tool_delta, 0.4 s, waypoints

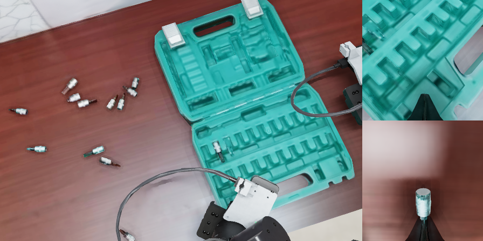R 327 754 227, 1 100 0, 93 0 36, 3. L 96 728 52, 28 76 58, 90 0 -43, 0. Camera 769, -1 96 27, 100 1 0

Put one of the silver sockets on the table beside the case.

R500500500500500500516 L486499503499494502500
